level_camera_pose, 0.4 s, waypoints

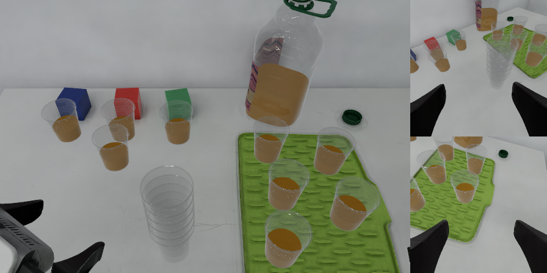R 291 377 188, -9 64 76, 97 -13 22, 83. L -152 329 180, 44 47 77, 85 7 -53, 83. Camera 511, 0 71 70, 100 0 0
R573594297491564576597487522083 L462582295544547577585507447083

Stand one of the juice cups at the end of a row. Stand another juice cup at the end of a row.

R563593309465580548578496562082 L494575300545566560572512432082
